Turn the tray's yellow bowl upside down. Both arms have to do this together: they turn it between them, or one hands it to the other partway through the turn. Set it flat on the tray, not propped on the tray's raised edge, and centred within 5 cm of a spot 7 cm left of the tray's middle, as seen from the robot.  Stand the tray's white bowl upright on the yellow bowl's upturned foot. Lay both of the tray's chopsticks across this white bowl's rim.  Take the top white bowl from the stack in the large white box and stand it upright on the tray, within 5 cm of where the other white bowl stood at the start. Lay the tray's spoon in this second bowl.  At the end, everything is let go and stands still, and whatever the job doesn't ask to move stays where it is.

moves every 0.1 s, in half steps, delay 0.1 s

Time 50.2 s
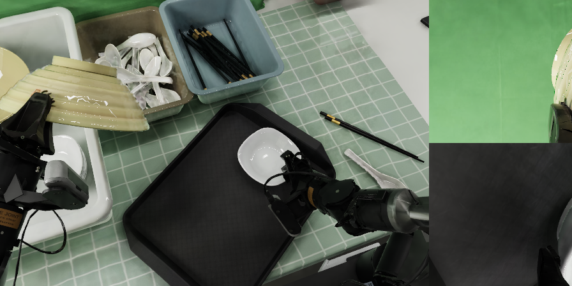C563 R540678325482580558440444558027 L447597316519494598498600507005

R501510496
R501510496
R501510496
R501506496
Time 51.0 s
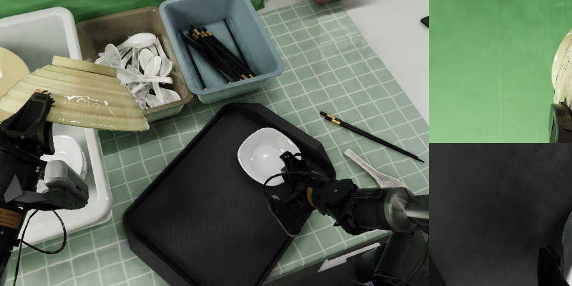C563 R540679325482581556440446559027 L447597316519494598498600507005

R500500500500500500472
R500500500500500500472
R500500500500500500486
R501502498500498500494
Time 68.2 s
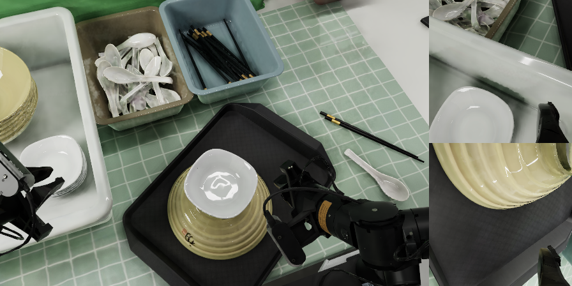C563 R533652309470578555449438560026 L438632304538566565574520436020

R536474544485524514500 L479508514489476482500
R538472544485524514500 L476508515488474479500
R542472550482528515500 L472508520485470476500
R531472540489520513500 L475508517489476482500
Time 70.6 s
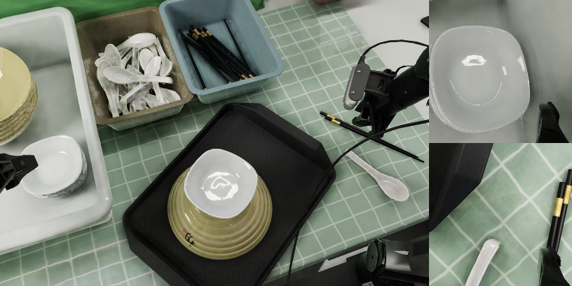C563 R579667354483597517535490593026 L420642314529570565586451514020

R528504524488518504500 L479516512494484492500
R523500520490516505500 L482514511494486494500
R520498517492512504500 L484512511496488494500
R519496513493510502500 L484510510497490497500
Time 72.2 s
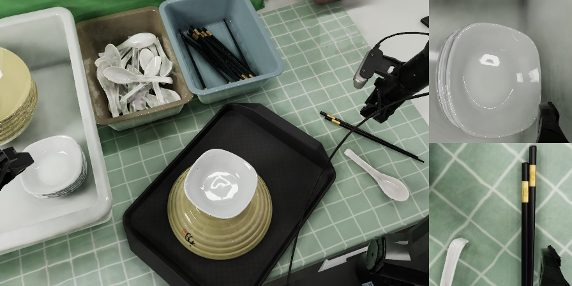C563 R586670360481598509548501588026 L416646316527572564579445528020

R502494501
R502496501
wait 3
R503512492
R503526486
R503544480
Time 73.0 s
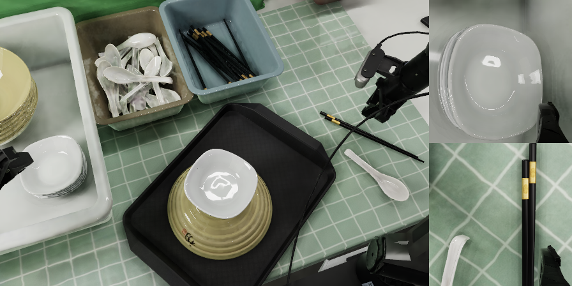C563 R587671358481598508549503587026 L416646316527572565579445528020

R503552484503498499500
R502550488
R501546492
R498542493
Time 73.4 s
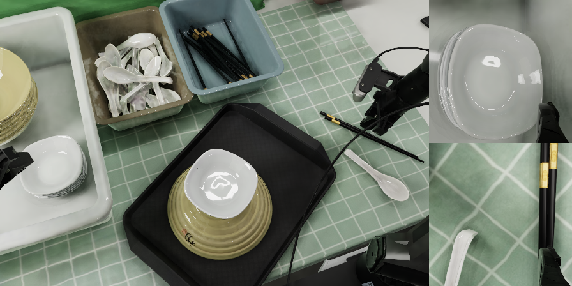C563 R587678355482598509548501588026 L416646316527572565579445528020

R497534495
R499530497
R499528497
R497530497
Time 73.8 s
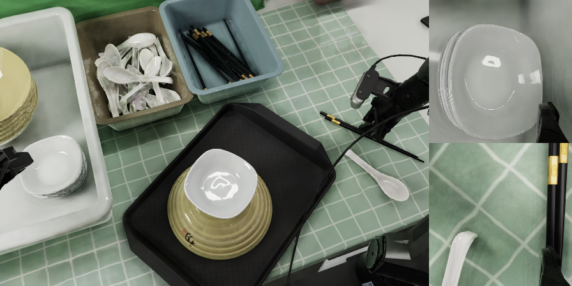C563 R587681355482598509548501588026 L416646316527572565579445528020

R497532497
R497532497
R497526497
R497520497
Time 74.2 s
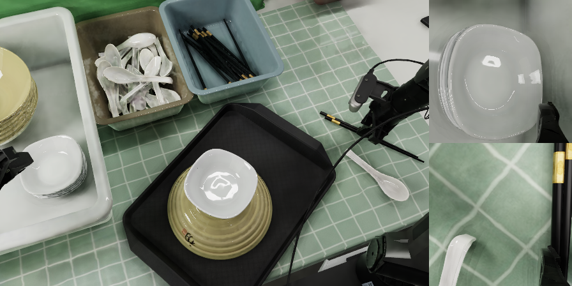C563 R587684354482598509548501588026 L416646316527572565579445528020

R497516497
R498514499
R497514497
R499510497
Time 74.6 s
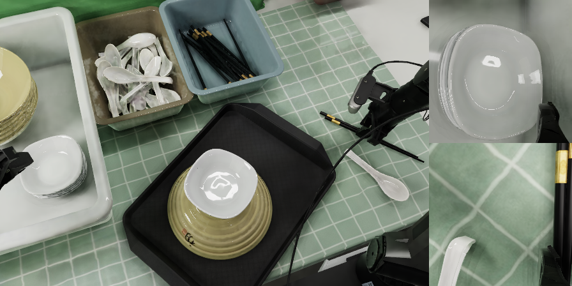C563 R587685354481598509548501588026 L416646316527572565579445528020

R498506499
hold
hold
hold
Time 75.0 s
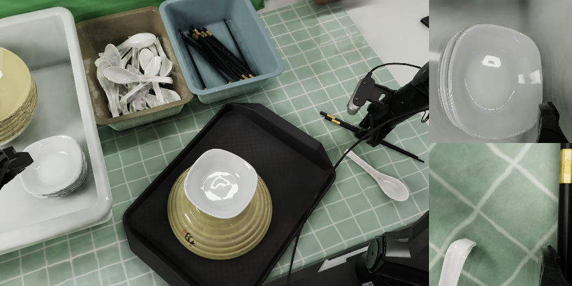C563 R587686354481598509548501588026 L416646316527572565579445528020

hold
R500500500500498500473
R500500500500498500473
R500500500500498500486
R500500500500500500489
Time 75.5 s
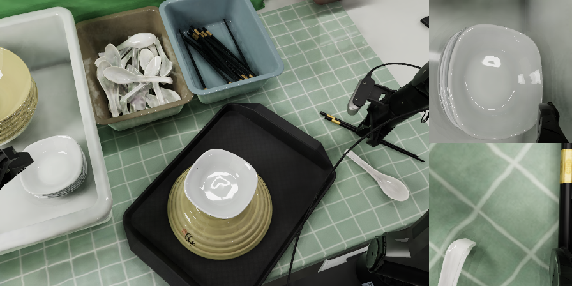C563 R587686354481598509548501588010 L416646316527572565579445528020

R500498500500500500489
R500500500500500500490
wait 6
R500486500
R500472500
R491444497
R482416492
R454404479502500501490
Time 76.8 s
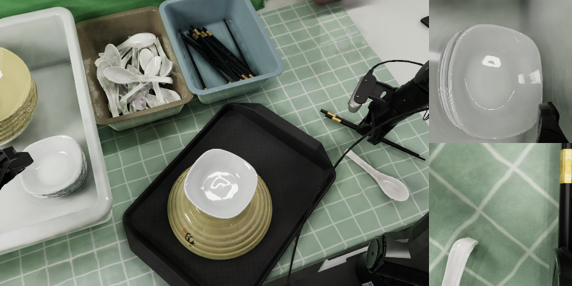C563 R586680354481598510548501588010 L416646316527572565579445528020

R431406467
R420424461499502502490
R420442456
R424454456
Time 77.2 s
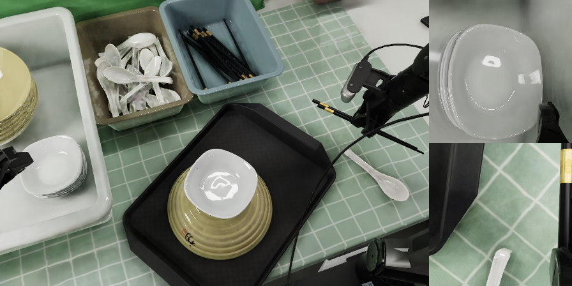C563 R575667350480597511548500588010 L416646316527572565579445528020

R448468466
R450466467497502501490
R444464465
R431458460
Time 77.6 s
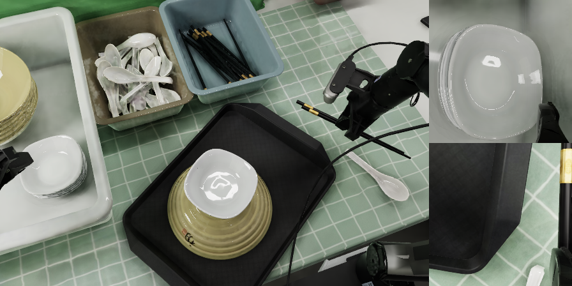C563 R565662346479597511549501587010 L416646316527572565579445528020

R448468466
R450468467
R446464465498504499490
R435458462
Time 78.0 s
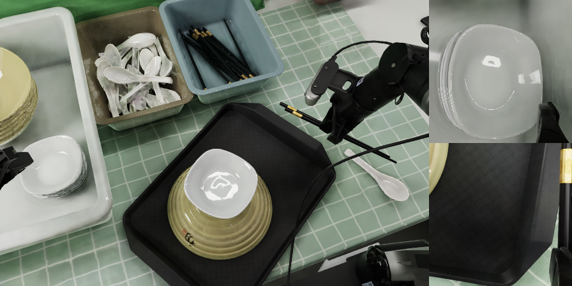C563 R555658341479597510549502587010 L416646316527572565579445528020

R453464472
R450464473
R442466470502502501490
R429462466
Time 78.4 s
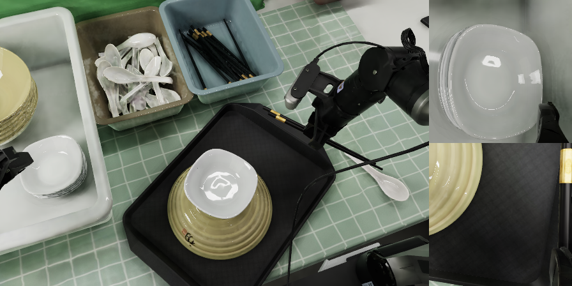C563 R547654337479597509549503587010 L416646316527572565579445528020

R451468475
R449474475
R442480472502504501490
R429480466
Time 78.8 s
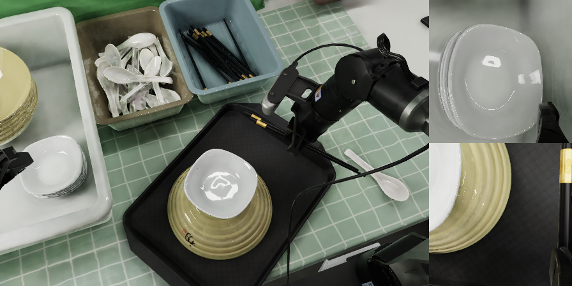C563 R535651331479597508549504587010 L416646316527572565579445528020

R449484475
R446488478
R438492477
R423492472502504501490
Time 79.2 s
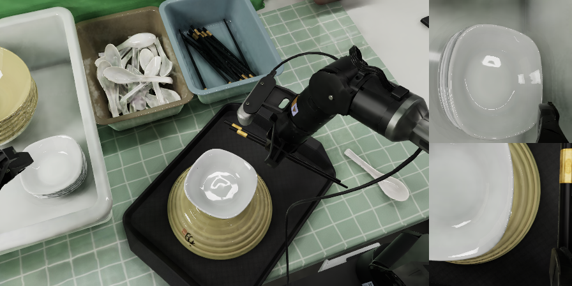C563 R526650325480598507550504587010 L416646316527572565579445528020

R441492482503504503490
R440494484503504503490
R434496482
R429496479503504503490
